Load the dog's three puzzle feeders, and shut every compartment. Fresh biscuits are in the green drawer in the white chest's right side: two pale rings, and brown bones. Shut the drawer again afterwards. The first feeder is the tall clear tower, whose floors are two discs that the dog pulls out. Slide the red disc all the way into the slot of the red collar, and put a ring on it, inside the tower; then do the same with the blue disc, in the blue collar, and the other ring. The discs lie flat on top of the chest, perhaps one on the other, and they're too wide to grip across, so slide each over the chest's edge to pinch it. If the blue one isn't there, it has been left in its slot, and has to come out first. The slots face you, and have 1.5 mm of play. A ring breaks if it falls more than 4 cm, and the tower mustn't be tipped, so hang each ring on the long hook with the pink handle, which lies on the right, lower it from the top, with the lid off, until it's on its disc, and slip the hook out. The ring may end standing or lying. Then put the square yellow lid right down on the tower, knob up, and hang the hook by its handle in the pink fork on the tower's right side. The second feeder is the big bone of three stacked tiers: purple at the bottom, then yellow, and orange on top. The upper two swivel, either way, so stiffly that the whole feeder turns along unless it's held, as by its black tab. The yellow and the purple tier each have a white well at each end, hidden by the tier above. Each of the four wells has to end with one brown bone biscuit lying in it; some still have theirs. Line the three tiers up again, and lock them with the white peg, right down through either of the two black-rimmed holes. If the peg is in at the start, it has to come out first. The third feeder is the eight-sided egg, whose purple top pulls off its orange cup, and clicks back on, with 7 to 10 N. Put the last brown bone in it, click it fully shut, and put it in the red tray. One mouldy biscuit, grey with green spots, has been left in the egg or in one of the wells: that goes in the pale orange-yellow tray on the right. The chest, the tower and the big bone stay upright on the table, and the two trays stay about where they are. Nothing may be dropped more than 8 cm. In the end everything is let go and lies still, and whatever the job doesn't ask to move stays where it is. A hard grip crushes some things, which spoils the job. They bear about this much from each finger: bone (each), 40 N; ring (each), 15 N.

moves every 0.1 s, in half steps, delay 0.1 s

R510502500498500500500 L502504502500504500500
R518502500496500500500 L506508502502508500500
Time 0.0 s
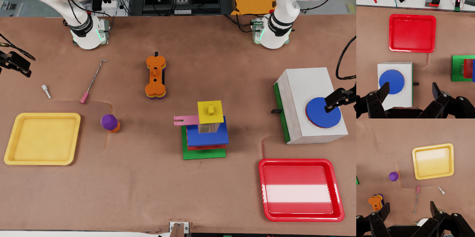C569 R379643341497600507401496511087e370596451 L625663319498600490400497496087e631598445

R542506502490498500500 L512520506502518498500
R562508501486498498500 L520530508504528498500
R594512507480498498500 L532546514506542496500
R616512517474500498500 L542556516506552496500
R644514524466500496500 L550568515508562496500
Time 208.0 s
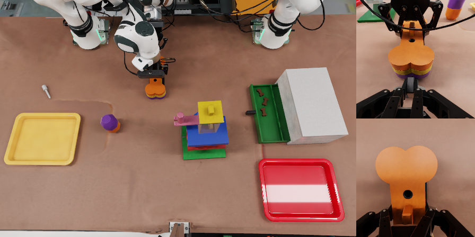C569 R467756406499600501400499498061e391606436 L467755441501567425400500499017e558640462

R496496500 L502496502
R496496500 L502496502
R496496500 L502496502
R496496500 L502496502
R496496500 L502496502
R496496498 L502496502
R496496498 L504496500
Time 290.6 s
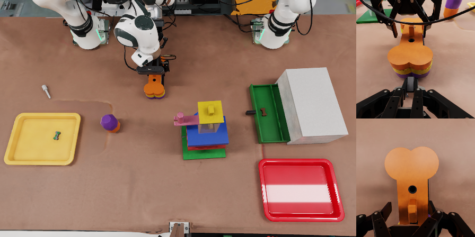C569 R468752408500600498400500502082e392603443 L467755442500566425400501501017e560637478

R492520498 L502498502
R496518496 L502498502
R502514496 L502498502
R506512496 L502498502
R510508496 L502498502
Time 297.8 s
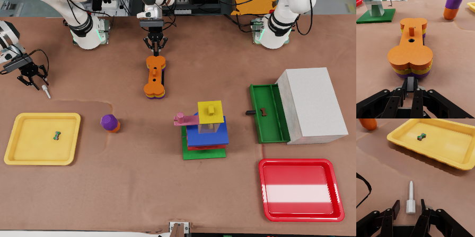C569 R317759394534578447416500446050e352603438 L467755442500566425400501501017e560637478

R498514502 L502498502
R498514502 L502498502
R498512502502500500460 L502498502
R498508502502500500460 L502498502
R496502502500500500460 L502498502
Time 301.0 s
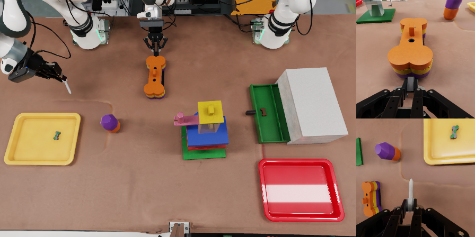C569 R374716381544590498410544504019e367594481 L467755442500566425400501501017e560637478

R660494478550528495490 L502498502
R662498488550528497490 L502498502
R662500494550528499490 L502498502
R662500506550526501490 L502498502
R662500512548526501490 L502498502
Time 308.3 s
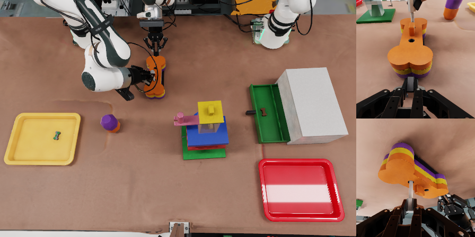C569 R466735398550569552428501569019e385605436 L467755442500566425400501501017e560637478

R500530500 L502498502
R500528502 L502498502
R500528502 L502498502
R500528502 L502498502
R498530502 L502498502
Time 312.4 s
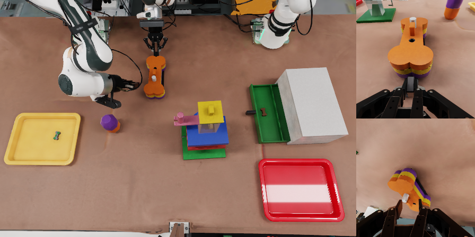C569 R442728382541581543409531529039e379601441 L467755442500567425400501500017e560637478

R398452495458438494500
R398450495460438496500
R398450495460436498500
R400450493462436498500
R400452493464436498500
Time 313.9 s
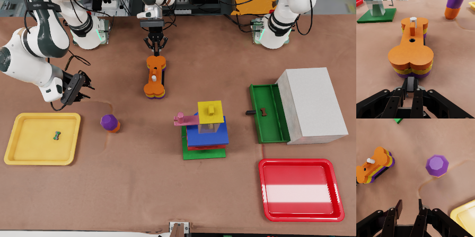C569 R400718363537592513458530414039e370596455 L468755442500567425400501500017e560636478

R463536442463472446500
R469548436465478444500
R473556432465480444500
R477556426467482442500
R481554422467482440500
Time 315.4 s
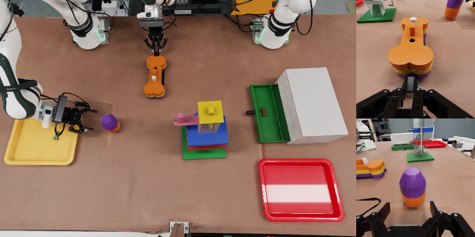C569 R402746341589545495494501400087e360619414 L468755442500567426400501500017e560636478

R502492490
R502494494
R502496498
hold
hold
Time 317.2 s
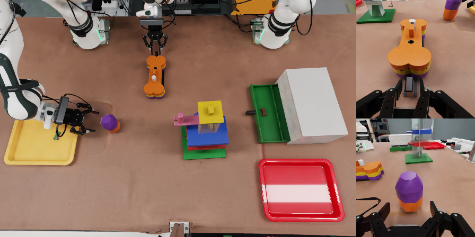C569 R408746339589545494493500400087e363620413 L466753443499567426400499501046e561636478

R560546503500496500500 L510520492
R552544503 L508510506
R546542499 L502496520
R534534496 L496464536
R524528492 L495436550
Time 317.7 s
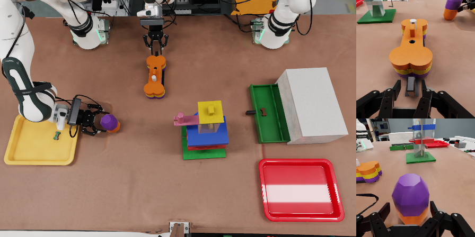C569 R417751341589545495494501400087e365621411 L467753444499567425400500501046e562634478

R514522490 L496392538502500500500
R506518488 L498358522504502498500
R504516490 L504366458512512492500
R502516490 L515388400522522488500
R502516490e484514488 L524430352528532486500
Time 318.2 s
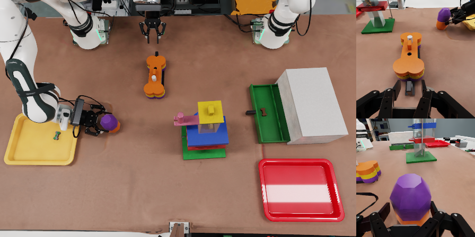C569 R418752340589545495494501400087e366623410 L465730441495568427400503509046e569624474

R502516490e484514488 L528462326532538486500
R502514492498500500460 L530478318532542488500
R498510496500500498460 L528480326528544490500
R496504498500500500460 L522478338526546492540
R496500500500498500460 L516476346524546492540
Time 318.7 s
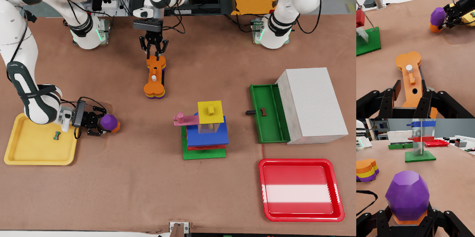C569 R419754339589545494493500400071e365624409 L468725407485580442406507533047e579615459

R496500502500498502460 L512472346522548496540
R498500502500498502460 L508472344522548498528
R498484502 L504474346520548500515
R498468504 L500476346518548502500
R512446510500490504490 L482498368512538504500
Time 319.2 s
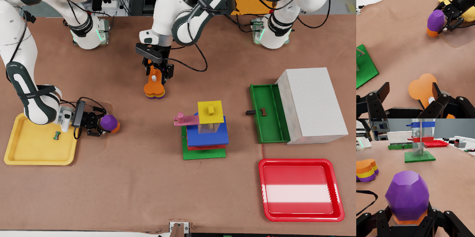C569 R418754339589545494494500400071e365623410 L474721373473588461422504563087e586614443

R528422516500484506490 L463524388508530506500
R562422529500468512490 L443556427506518506500
R593430543502456516490 L429578455506510504500
R619446555502444516490e548482515 L434564475506506504500
R635460560504436514490e554502499 L444538483504504506500
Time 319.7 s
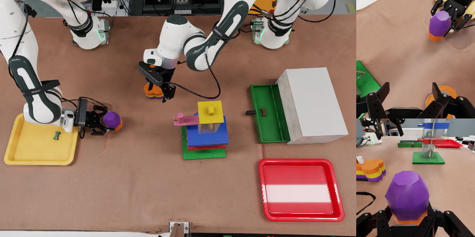C569 R428748342585551511515497401071e368622411 L472728362470589466428502570087e586619433

R637472560506434508490 L458514484502502506500
R631480554510432504490 L470498484
R623490549512436498490 L476492486
R615496543516438494490 L478494488
R598508535516448490490 L480500492
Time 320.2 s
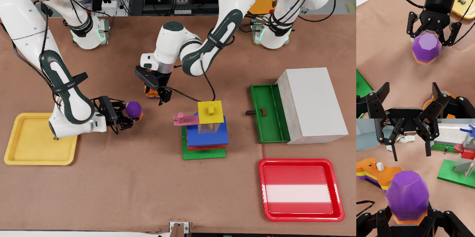C569 R452744354572552546555497417071e377628407 L469729361468588466429501570087e583623431

R586516529516454490490 L486506494
R556530517514470494490 L492510496
R532538510512482498490 L496508498
R514534506510490502490 L500504498
R504522508508494502490
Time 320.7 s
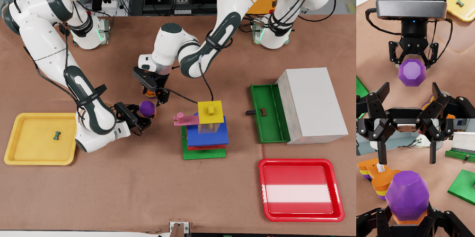C569 R463752356565546561569497428071e383642400 L466730360467588467429500570087e582624430

R502508510506494502490 L504496500
R502500510506494502490 L504496502
R502498512504494504490 L504496502
R502498512504496504490 L504496502
R502498512504496504490 L504496502
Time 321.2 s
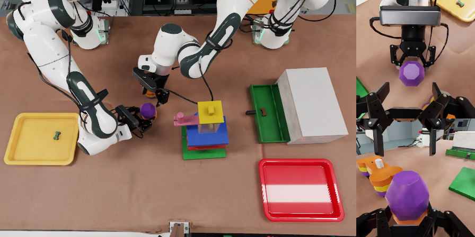C569 R463754356565545562570498429071e383646398 L466730360467588467429500570087e582625430

R502498512504496504490 L504496502
R502498512504496504490 L504496502
R502498512504496504490 L504496502
R502498512504496504490 L504496502
R502498510504496504490 L504496502
R502498508 L504496502
L506498502
L506500502
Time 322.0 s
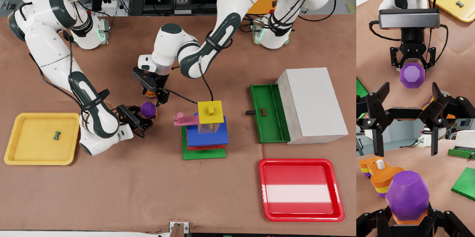C569 R464754358563545564571500430071e384646398 L466730360467588467429500570087e582625430

L506500502
L504502502
L504502502
L504502502
L504502504
L502502502
L502500502
hold
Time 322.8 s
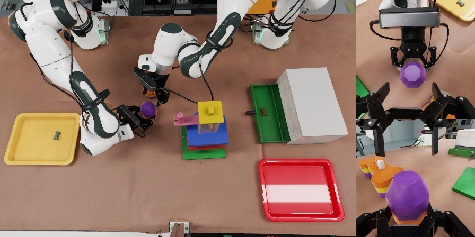C569 R464754358562545564572500430071e384646398 L467730360467588467429500570087e582625430

hold
L496510496
L490524492
L484540486
L476554478
L470564472
L460570466
L452564465
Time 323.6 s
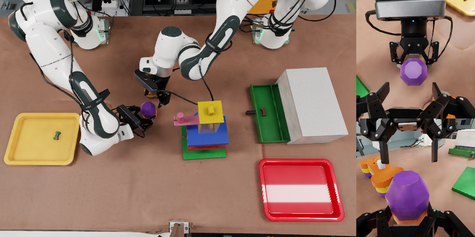C569 R463754357562545564572500430071e384646398 L468736360469590468429500570087e581627429

L450558465496502504500
L452546469496502504500
L456536473494502504500
L462524476494502504500
L466516480494502504500
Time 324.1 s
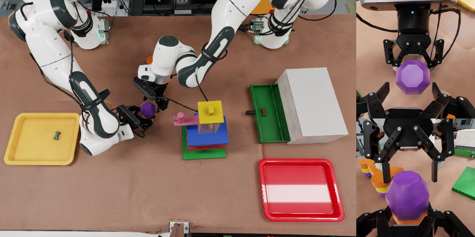C569 R463754357562545564572500430071e384646398 L465743357469590469429500570087e578633426

L470512482494502504500
L472512482494502504500
L472514482494502504500
L474512484494500504500
L478508486496500502460
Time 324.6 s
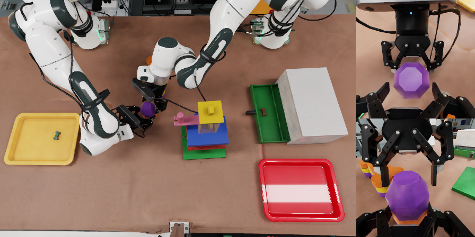C569 R463754357562545564571500430071e384646398 L463744357468589468429500570087e577635426

L486502490496500502460
L494496492498500502460
L498494498500498502460
R504500502 L500494502500498502460
R506500502 L502494502500498502460
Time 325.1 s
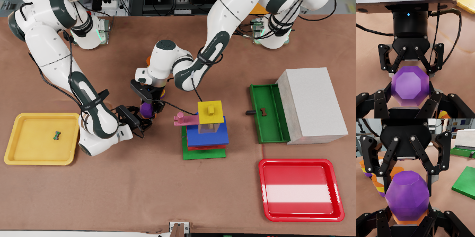C569 R463754357562545564571500430071e384646398 L461745355467588467429501571071e575637426

R506500502 L502494502
R506500502 L502494502
R506500502 L502494502
R506500502 L502494502
R506500502 L502484502
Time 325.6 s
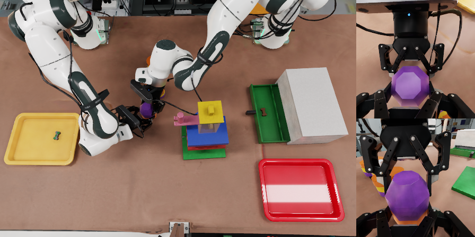C569 R463754357562545564571500430071e384646398 L461745355467588466429500570071e575637426

R506500502 L502472502
R506500502 L502454502
R506500504 L502436502
R504502504 L514412508
R504506504 L524392514
R504514504 L568412529
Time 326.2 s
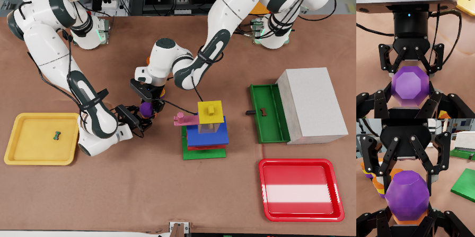C569 R463750357563544564572500430071e384645398 L462741355467588466428500570071e578634427

R500526502 L611438547
R498528502 L661482566
R496524500 L699526580504500494490
R494516496 L703556580506500492490
R492506494 L691566576504500492490
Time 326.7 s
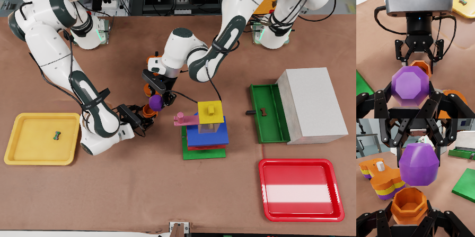C569 R464754358563545564571500430071e384646398 L480737362464587466429499571071e585622431

R492500494 L643574558504498492490
R494498494 L597578543502498494490
R494498494 L552578529
R494498494 L524578518
R494498496 L512560506
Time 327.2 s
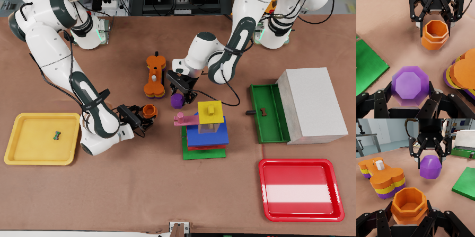C569 R464754357563545564571500430071e384646398 L498753370465588467429498570071e586618434

L508540498
L504518490
R500498504 L504502484
R500498504 L504496482
R500498504 L504498488
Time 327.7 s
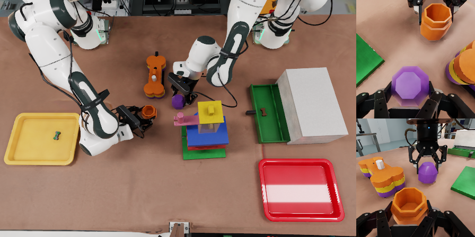C569 R463754357563545563571500429071e384646398 L498756370466588467429499571071e583621435

R500498504 L504500494
R500498504 L504504500
R500498504 L502504502
R500498504 L504504502
R500498504 L502502500
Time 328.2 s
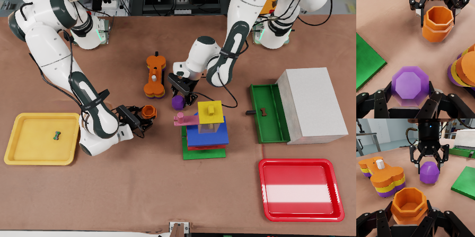C569 R463754357563545564571500430071e384646398 L498756370466588467429500571071e583621435

hold
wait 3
L500506500
L500512500
L500516500
L498520500
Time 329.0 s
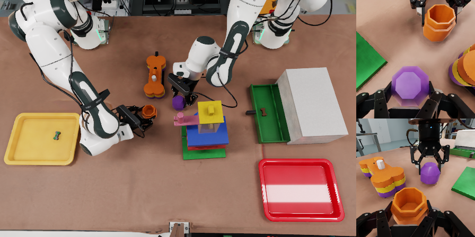C569 R464754357563545564571500430071e384646398 L499757370468588467429500570071e582621435

L496516500
L494510500
L494504500
L494500500
L494500500500502504517
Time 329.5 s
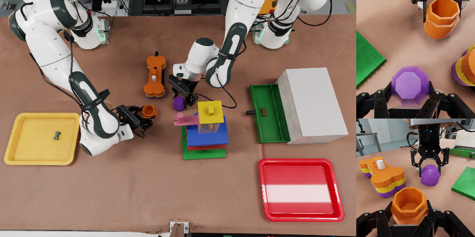C569 R464754357563545564571500430071e384646398 L499759369468589466429501570071e581622435

L494500502500502504517
L496502502500500502517
L498502502500500502512
L500504504
L500506502
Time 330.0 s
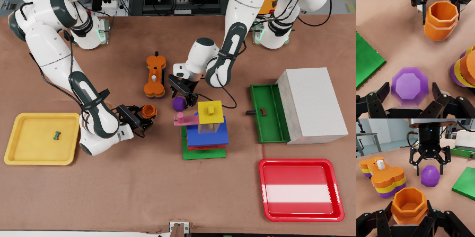C569 R463754358562545564571500430071e384646398 L498759369467588466429500570087e581623435

L502506502
L502504500
hold
hold
hold
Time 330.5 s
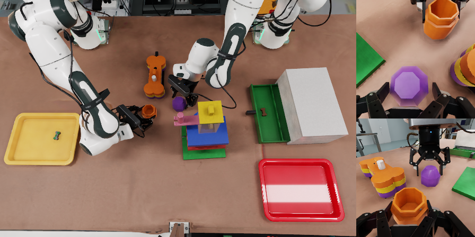C569 R463754357563545564571500430071e384646398 L498759370467588466429500570087e582621436

L504484504
L508472508
L518442518
L526412526
L551376543504498498500
L579352557506496494500
L633364570514486490500
L679386578522474488500
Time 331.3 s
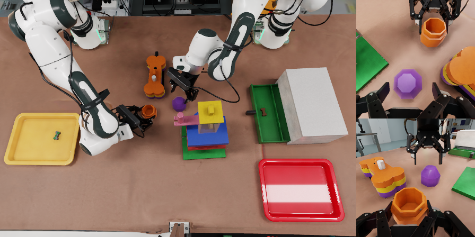C569 R463754357563545564571500430071e384646398 L500743373466588467426497568087e592613439

L717424577528466484500
L735452571532462482500
L737476547532458480500
L732488525532456480500
L720498499530456480500
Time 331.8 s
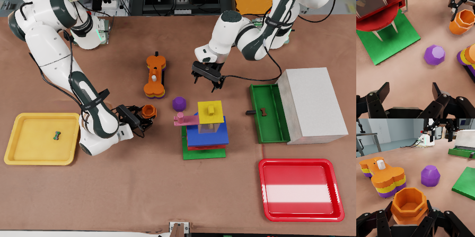C569 R463754358563545564571500430071e384646398 L540734378484596478409494541087e614599450

L710504482528456480500
L700512468526456482500
L692516462526458482500
L686518460524458482500
L678518456524456482500
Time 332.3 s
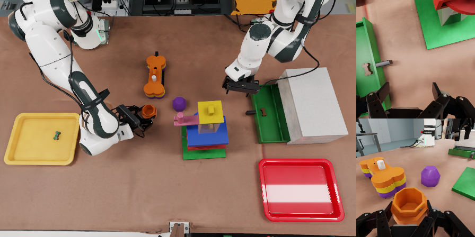C569 R463754358563545564571500430071e384646398 L574737368500599487401502513087e622597452

L661520452522458482500
L649526450520460480500
L614548463516470484460
L582568475512480486460
L546582493510490492460
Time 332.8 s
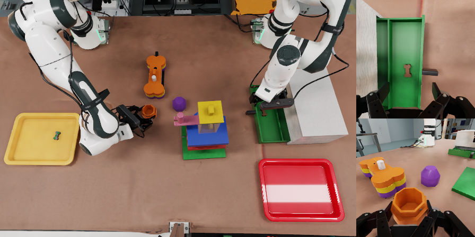C569 R463754358563545564571500430071e384646398 L602741358512599497401511489070e623599445

L522586502508496494470
L508562504506500498486
L504536504504502498493
L502512504
L502498504
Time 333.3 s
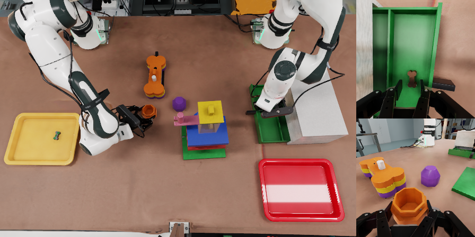C569 R463754358563545564571500430071e384646398 L604753358514599500402514487040e619603436

L502496506
L502496510
L504496510
L502496510
L502496510
L500496510
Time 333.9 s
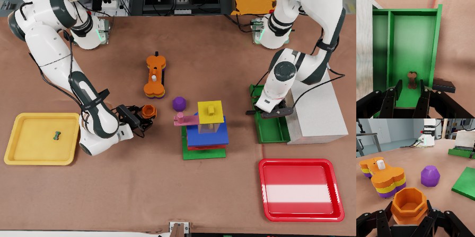C569 R463754357563545564571500430071e384646398 L604753357514599500402514487040e619603435

L502496510
L502496508
L502496506
L502496506
L502496504
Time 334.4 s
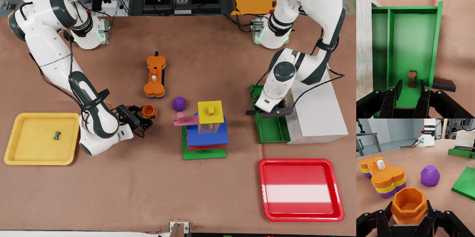C569 R463754357563545564571500430071e384646398 L604753358514599501402514488040e620603436

L500496504
L500496504
hold
hold
hold
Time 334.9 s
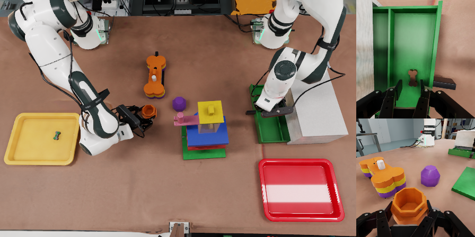C569 R463754357563545564571500430071e384646398 L605752359514599501402514488040e620603436

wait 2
L500514496
L500526496
L500536494
L500546490
L500548486
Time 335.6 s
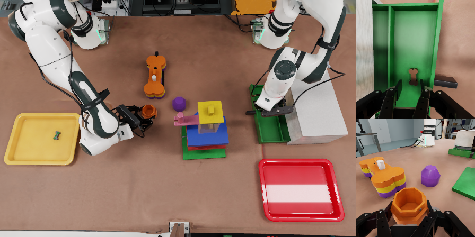C569 R463754357563545564571500430071e384646398 L605753360514599501402514488040e620603436

L500550484
L500542484
L500532482
L498526482
L498520480
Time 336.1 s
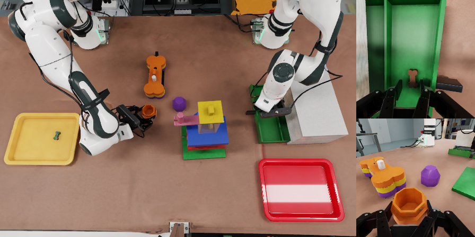C569 R463754357563545564571500430071e384646398 L605757360514599502402514489040e619604433

L498520480
L498520480
L498520482498498500476
L500516486498498500476
L500510488500498500477
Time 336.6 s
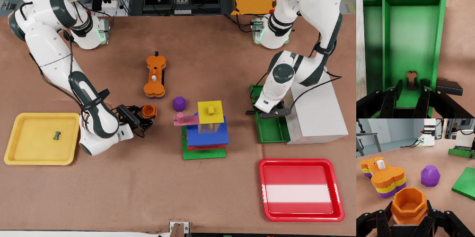C569 R463754357563545564571500430071e384646398 L605759359514599501402514488023e618605432

L500504492500498500494
L500504496
hold
L500504502
L500504502
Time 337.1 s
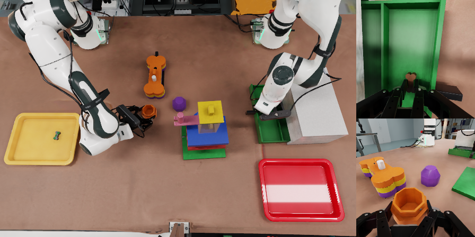C569 R463754357563545564571500430071e384646398 L605759357514599500402514488021e618605432

L500504502
L500504502
L500504502
L500488502
L500472502
L500440504
L500408506
L480370520500502502490
L456342535498508506490
L405360563496518510490
